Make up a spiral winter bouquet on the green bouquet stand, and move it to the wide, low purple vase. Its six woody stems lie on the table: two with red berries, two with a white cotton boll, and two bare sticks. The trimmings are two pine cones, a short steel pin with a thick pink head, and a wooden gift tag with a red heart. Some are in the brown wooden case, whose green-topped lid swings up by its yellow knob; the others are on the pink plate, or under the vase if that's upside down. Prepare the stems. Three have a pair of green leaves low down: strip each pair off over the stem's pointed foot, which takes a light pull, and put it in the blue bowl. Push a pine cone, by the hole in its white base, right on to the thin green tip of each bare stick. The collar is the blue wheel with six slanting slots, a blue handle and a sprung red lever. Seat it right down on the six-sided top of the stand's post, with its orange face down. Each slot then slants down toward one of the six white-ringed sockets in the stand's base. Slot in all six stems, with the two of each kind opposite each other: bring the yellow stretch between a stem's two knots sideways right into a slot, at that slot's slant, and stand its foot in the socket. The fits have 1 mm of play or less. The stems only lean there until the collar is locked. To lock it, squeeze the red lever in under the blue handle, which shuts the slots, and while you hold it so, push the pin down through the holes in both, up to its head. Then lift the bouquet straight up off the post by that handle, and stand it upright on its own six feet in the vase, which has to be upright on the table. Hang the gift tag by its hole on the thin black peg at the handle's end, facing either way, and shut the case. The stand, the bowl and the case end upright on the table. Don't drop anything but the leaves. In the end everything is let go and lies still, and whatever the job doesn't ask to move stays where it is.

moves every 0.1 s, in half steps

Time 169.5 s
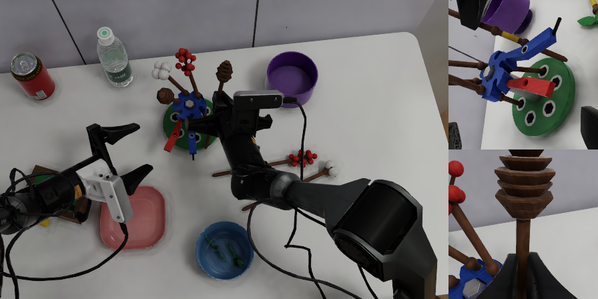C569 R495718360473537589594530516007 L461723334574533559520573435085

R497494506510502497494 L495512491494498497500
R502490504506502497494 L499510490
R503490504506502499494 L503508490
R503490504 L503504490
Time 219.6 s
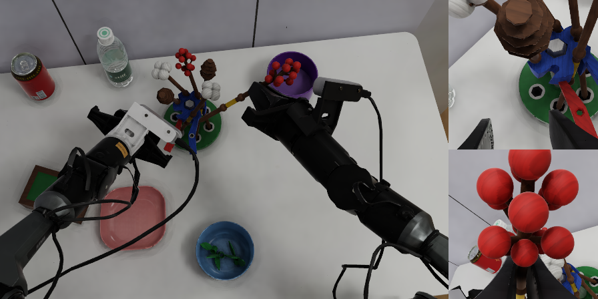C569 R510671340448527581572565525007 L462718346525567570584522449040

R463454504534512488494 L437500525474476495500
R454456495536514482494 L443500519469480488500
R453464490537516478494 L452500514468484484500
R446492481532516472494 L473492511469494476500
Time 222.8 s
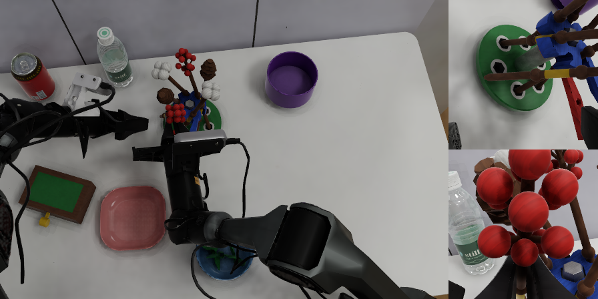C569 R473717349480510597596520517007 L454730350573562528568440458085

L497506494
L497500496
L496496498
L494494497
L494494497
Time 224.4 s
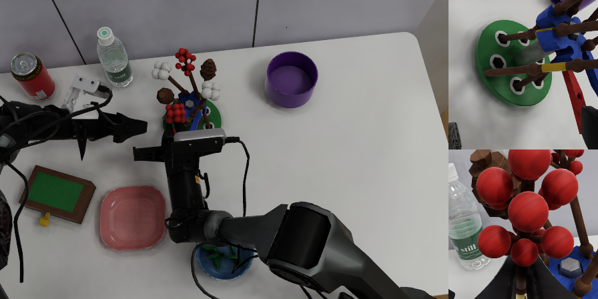C569 R473718350481513597597517517007 L454731349574561527566439457085

R503492510489502495494
R505492511488502497494
R503492506492502499494
R502494504494502499494
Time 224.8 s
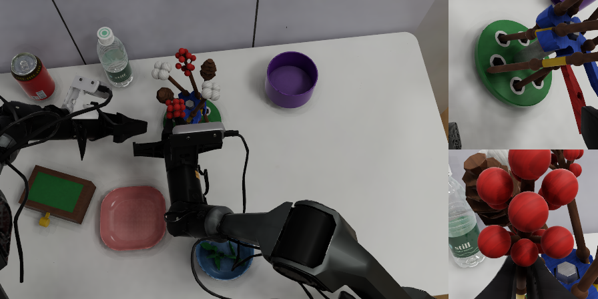C569 R474717351482517597598515515007 L454731349574561527566439457085

R500494502
R500494500
R500494500
R500494500
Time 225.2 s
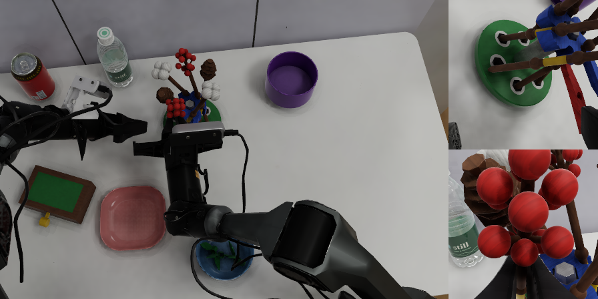C569 R474717351483518597598515515007 L454731349574561527566439457085

R500496500
hold
R498496500
hold
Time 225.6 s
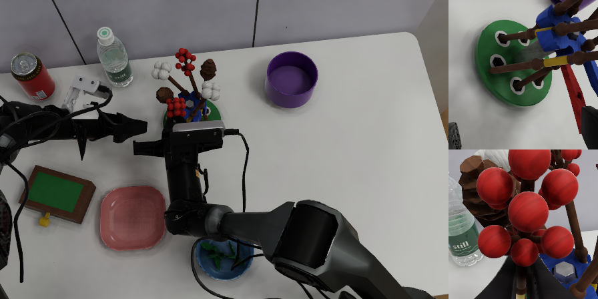C569 R474717352483519597598515514007 L454731349574561527566439457085

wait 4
R502498500502500502494
hold
R502500498
R502500498504500500494
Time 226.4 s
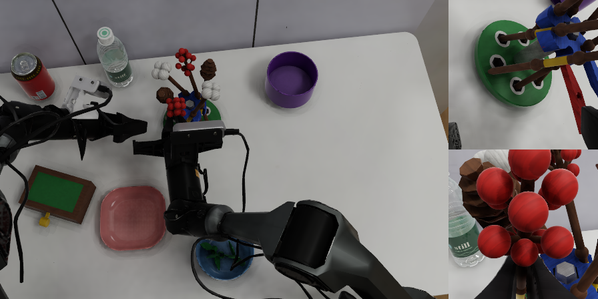C569 R474717352483519597598517514007 L454730349574561527566439457085

hold
hold
R504502498
R502502498
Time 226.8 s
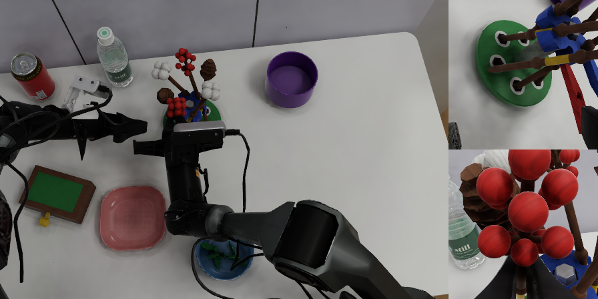C569 R474717352483518597597517514007 L454730349574561527566439457085

hold
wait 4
R502504502
R502502504498500498494
R506504503497500496494
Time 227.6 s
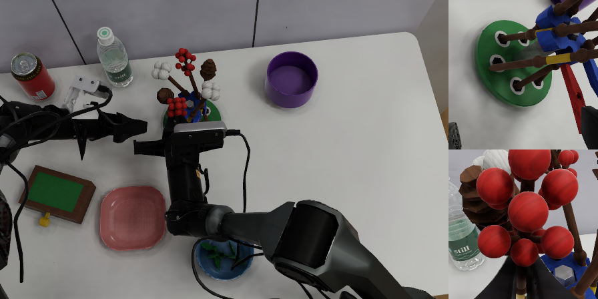C569 R475716352483517597598517514007 L454730349574561527566439457085

R508506503495500493494
R510506503495500493494
R510502501495500495494
R510500501
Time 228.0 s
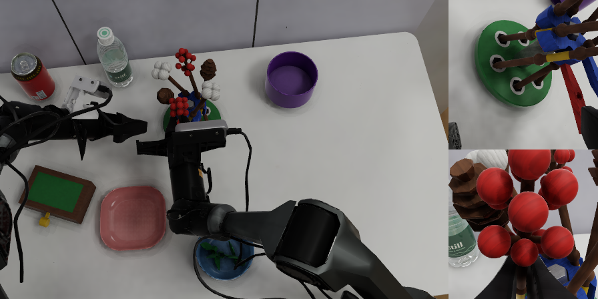C569 R476717352483519597598513514007 L454730349574561527566439457085

R510500501496500502494
R508502501496500503494
R508502503495500505494
R506506503495498505494
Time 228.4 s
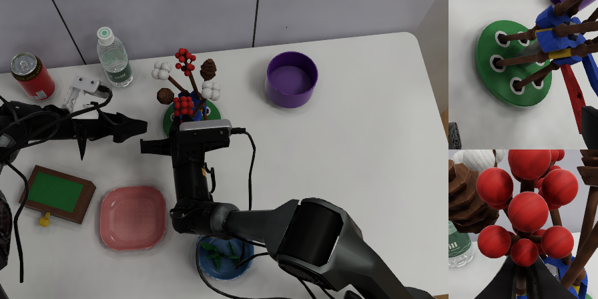C569 R478718352484519597598514513007 L454730349574561527566439457085

R504506502497496506494
R502506500497496506494
R500504500497496506494
R498502500498498504494
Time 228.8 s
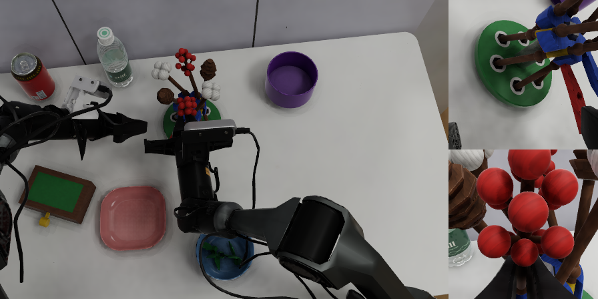C569 R479719353483519597598516514007 L454730349574561527566439457085

hold
hold
hold
hold
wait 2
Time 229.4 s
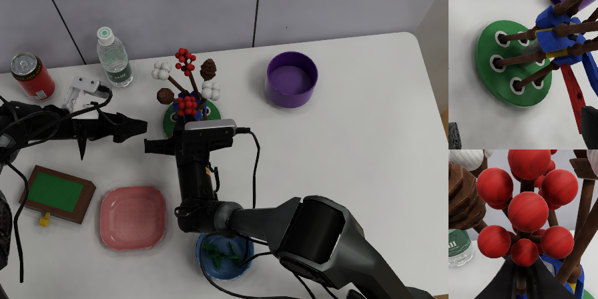C569 R479719353483519597598517514007 L454730349574561527566439457085

hold
hold
hold
hold
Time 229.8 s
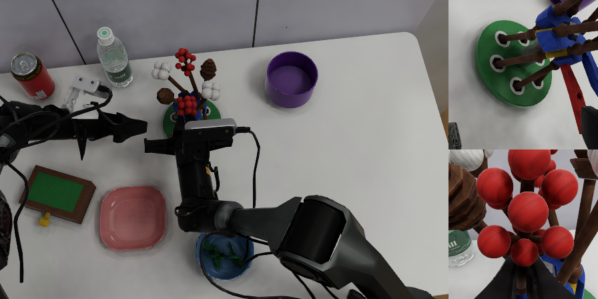C569 R479719353482520596597517514007 L454730349574561527566439457085

R500500500500500500514 L479502487499498510460
R500500500498500500513 L456504477500494518460
R500500500500500500509 L436510462499492526464
L425516455498490530484
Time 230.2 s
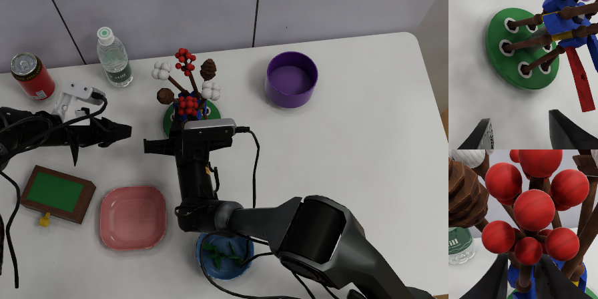C569 R478719353482521596597517515019 L447730344568567529572444459038

L423518451496490532495
R504496497 L426518447496490532500
R505494493 L428516445498490532500
R505492489 L428516443498490532500
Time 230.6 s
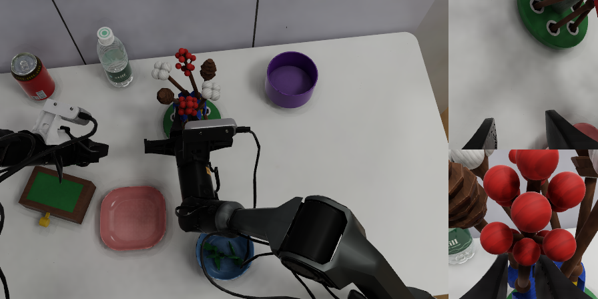C569 R479719353482521596597517515019 L438731336557576530581454463036

R505494489 L448514462499494522500
R504494482 L448512460499494522500
R505494474 L443512453499494524500
R506494468 L436514442498492530500
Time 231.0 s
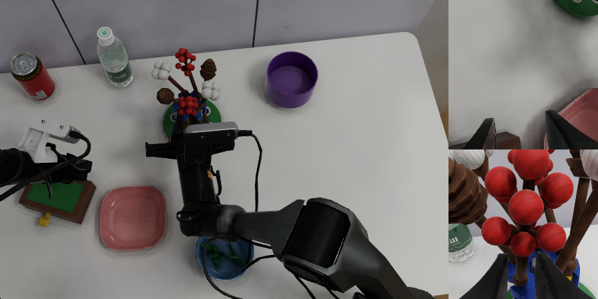C569 R480718350482521596597517515019 L428732326545583532587466466036

R503494476 L450512460499494522500
R504494480 L451512458499494522500
R504494480 L448512449499494526500
R507494477 L439514436498494530500
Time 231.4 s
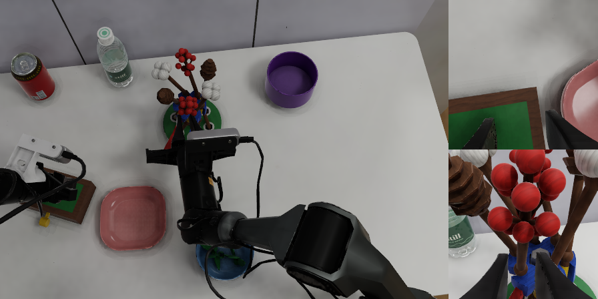C569 R480717347482520596597517515019 L421734317534588532592476468036

R504496480 L455510456499496522500
R503496488 L457510457501496522500
R501498494 L459508457501496522500
R500498496 L457510453499496522500
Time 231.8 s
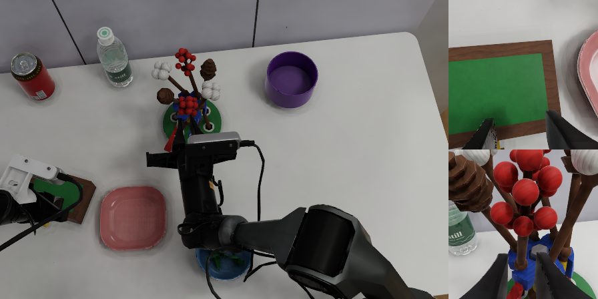C569 R480717346482520596597517515019 L415735309524591532594486469036

R502498496 L461510459500496520500
R500498496 L467508470500498516500
R500498496 L473506477500498514500
L476504481500498514500
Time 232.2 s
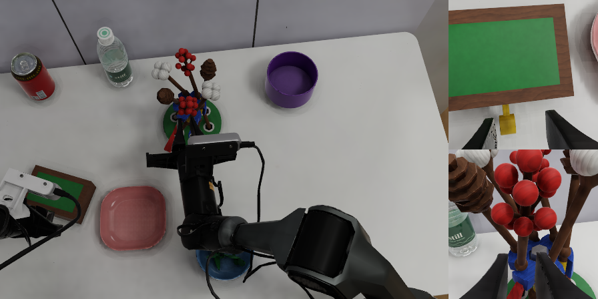C569 R480717345482520596597517515019 L411735303517593532595493470036

L480504483501498512500
L482504486501498510500
L482504486501498510500
L481504488501498510500
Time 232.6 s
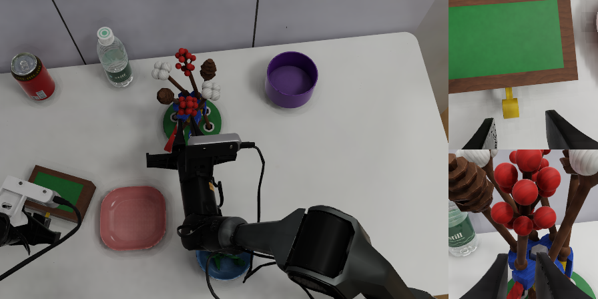C569 R480717345482520596597517514019 L410736300514594532595496471036

L481504488501498510500
L485504492501498508500
L486502496501498506500
L488502501
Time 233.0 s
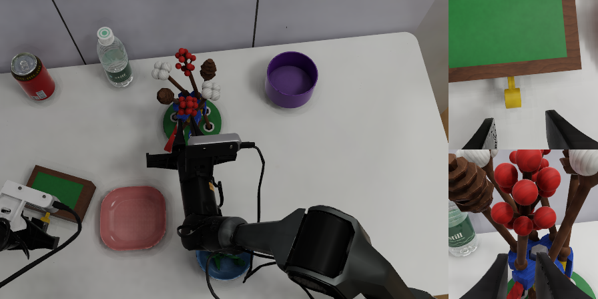C569 R480717345482520596597517514019 L409736299512594532596498471036

L490502503
L492502503
L492502503
L494502501
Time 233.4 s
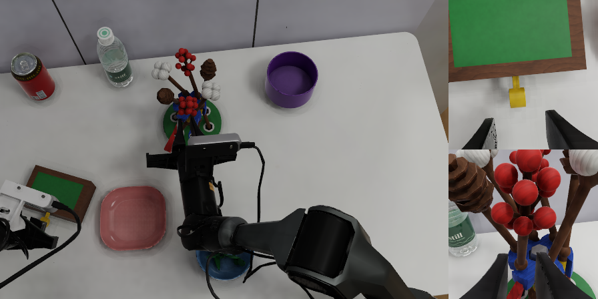C569 R480717345482520596597517514019 L408736299510594533596500471036

L496502500
hold
hold
hold
L502510504
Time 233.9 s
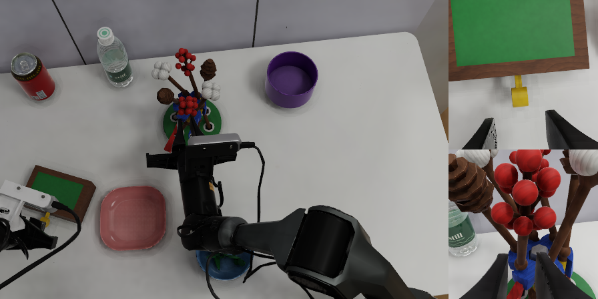C569 R480717345482520596597517514019 L407736299509594533596501472036

L503518506
L505532511500502500500
L508542513
L510548515
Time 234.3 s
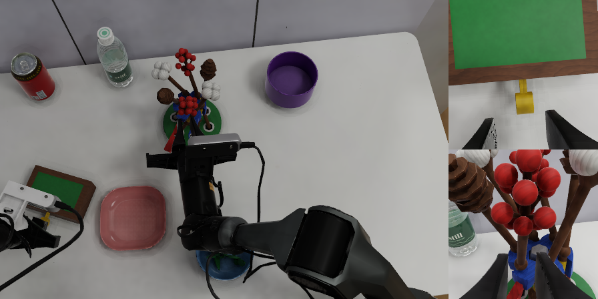C569 R480717345482520596597517514019 L407741300508594533596501472036

L510548515500504498500
L510542513
L509534511
L509522507
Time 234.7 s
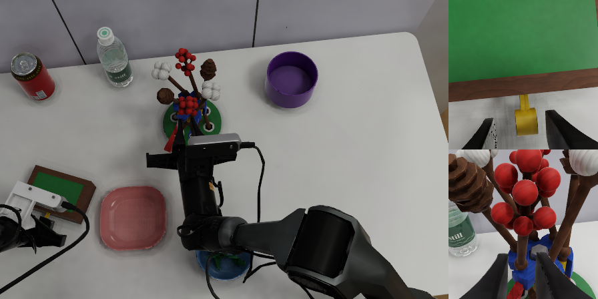C569 R480717345482520596597517514019 L408747302509594533596501471036

L507512505
L508506501
L506504501
L506504501498502498495
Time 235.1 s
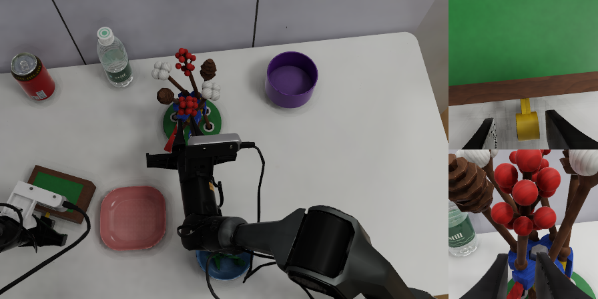C569 R480717345482520596597517514019 L408748302509594533596501471034

L506504501498502498495
L506502501498502498495
L504500500498502498495
L502500502500500500495
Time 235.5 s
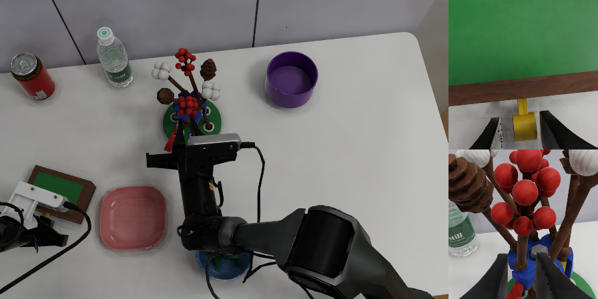C569 R480717345482520596597517514019 L408748302509594533596501471027

L502500502500500500495
L500498502500500500495
L500498502500500500495
L498498502500500500495
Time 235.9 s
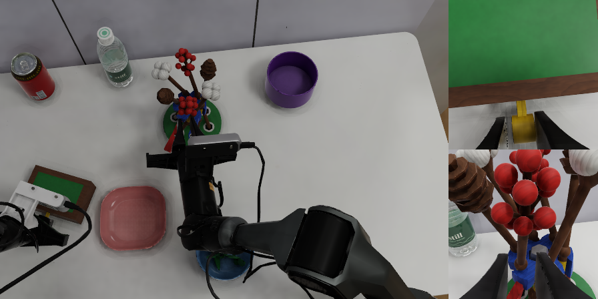C569 R480717345482520596597517514019 L408748302509594533596501471019

L500500502500500500495
L500500500500500500495
L498500500500500500495
L498500500500500500495
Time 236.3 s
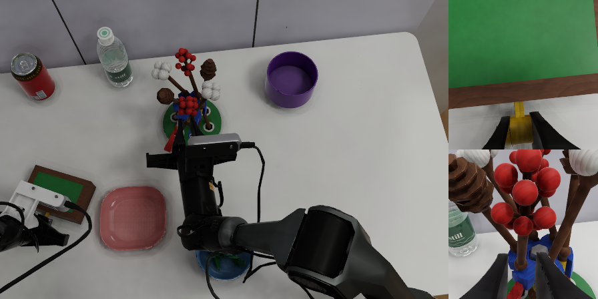C569 R480717345482520596597517514019 L409748302510594532595500470014

L498500500500500500495
L498500500500500500495
L498500500500500500495
L498500500500500500509
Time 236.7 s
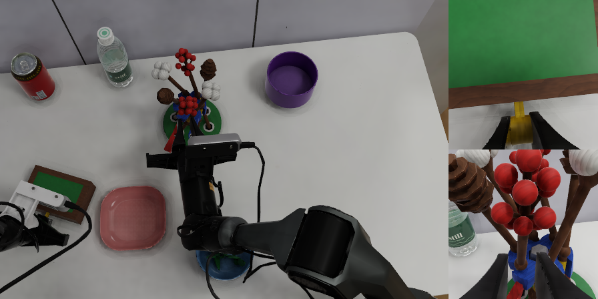C569 R480717345482520596597517514019 L409748302510594532595500470014

hold
hold
hold
L502484504
L503470506
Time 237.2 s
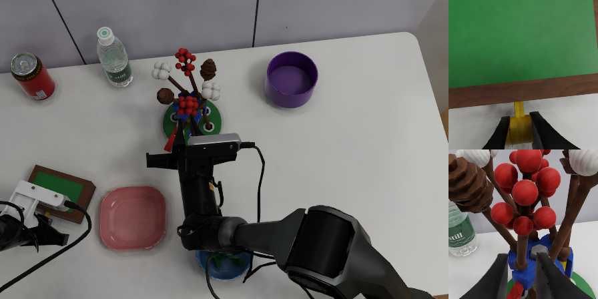C569 R480717345482520596597517514019 L409748302510594532595500470014

L505450511
L506434515
L509430523
L510430531
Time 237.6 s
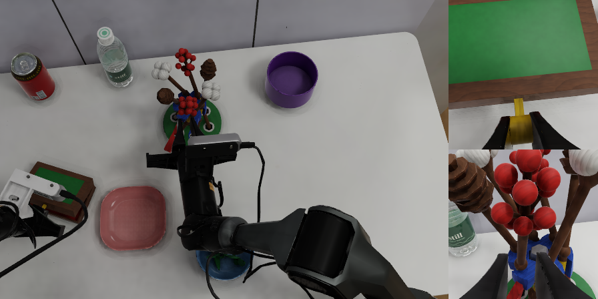C569 R480717345482520596597517514019 L409739305511594531595500469014

L516436538
L519440543
L520446549
L522450555
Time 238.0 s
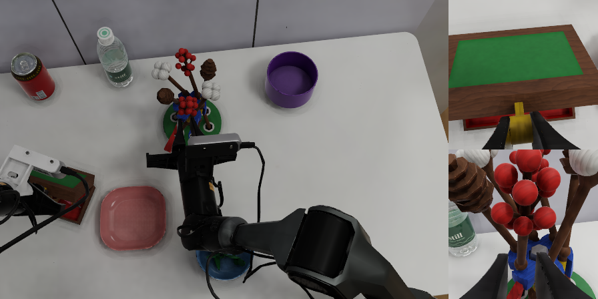C569 R480717345482520596597517514019 L412729313510594532595500470014

L523460557
L523470559
L525478561
L526484566
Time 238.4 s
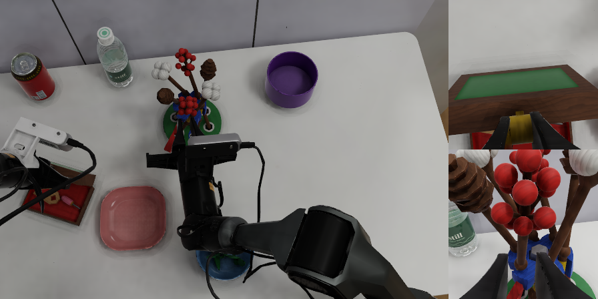C569 R480717345482520596597517514019 L414725322510594531595500470014

L526492568
L526498568504500498500
L526504568
L526510570
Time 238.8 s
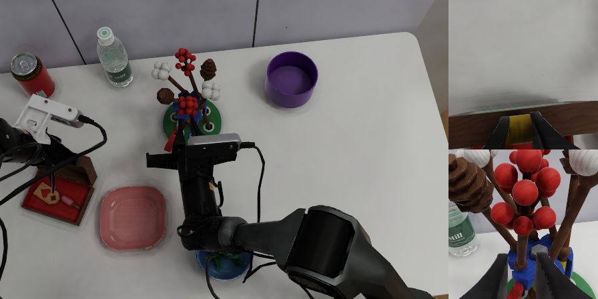C569 R480717345482520596597517514019 L418727335511595531595499470014

L524518565
L523524561
L518524549
L517522540506498501500
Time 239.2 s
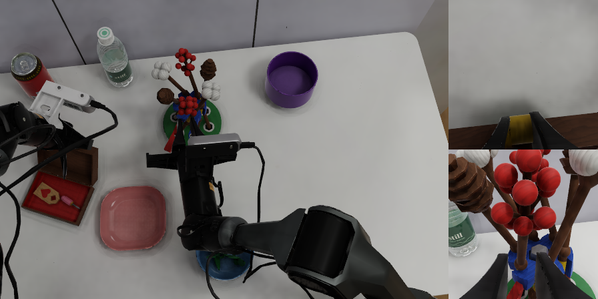C569 R480717345482520596597517514019 L421732343511595530595499469014

L513516530506498501500
L511512524
L508504517
L507498511
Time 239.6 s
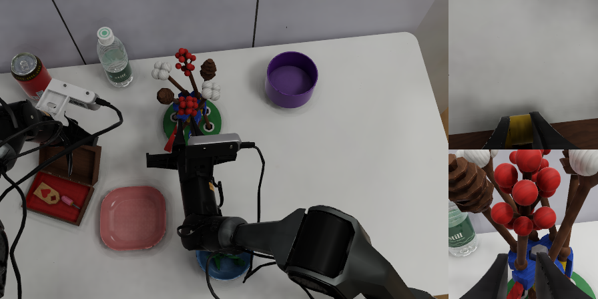C569 R480717345482520596597517514019 L422735345510595531595500470014

L505494509
L505494507
L505494507504498498521
L505494507504498498521
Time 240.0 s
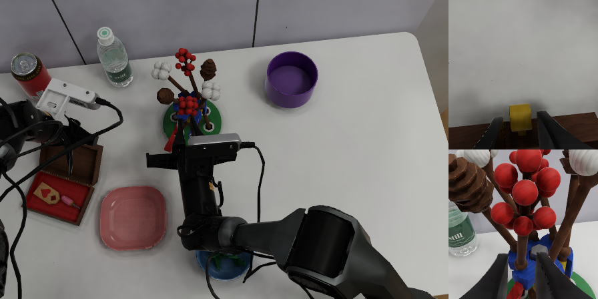C569 R480717345482520596597517514019 L422735346510594531595500470024

L505494507504500500510
L505496505
L504496500
hold
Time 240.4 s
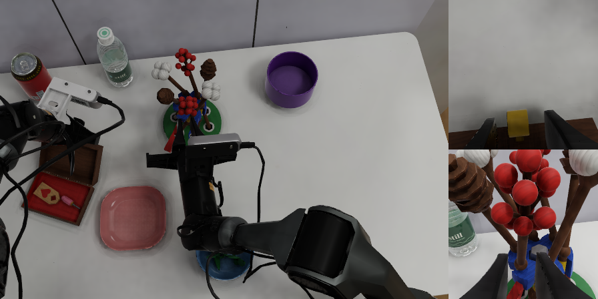C569 R480717345482520596597517514019 L423734347510594533595500470034

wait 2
L497488496
L495478489
L494468483
L493462477
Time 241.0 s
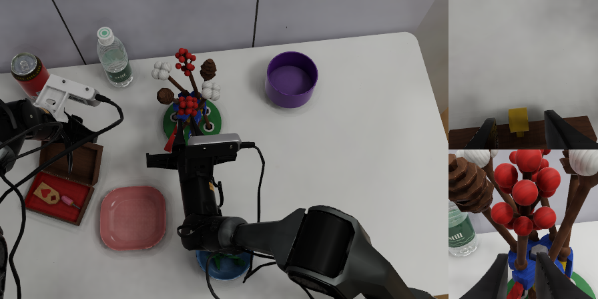C569 R480717345482520596597517514019 L423730347510593535595501470034

L493468475
L491474477494500499500
L492486483494498499500
L493494489
